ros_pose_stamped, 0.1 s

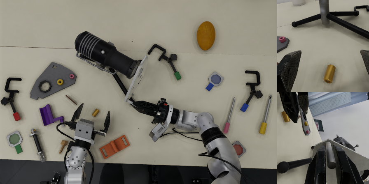R 292 24 97, 24 97 7, 23 -13 96, 8. L 281 157 49, 95 -21 -24, -24 -97 -9, 82. Camera 144 13 840, 25 1 -97, 3 -100 0
right_pose: {position: {x: 0.2921, y: 0.0239, z: 0.0969}, orientation: {x: -0.171, y: -0.661, z: -0.730, w: 0.004}}
right_gripper: {position: 0.0079}
left_pose: {position: {x: 0.2806, y: 0.1572, z: 0.0486}, orientation: {x: 0.777, y: -0.124, z: 0.616, w: 0.039}}
left_gripper: {position: 0.0818}

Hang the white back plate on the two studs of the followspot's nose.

right_pose: {position: {x: 0.2953, y: 0.0312, z: 0.0952}, orientation: {x: -0.172, y: -0.662, z: -0.729, w: 0.004}}
right_gripper: {position: 0.0000}
left_pose: {position: {x: 0.2806, y: 0.1572, z: 0.0485}, orientation: {x: 0.777, y: -0.124, z: 0.616, w: 0.039}}
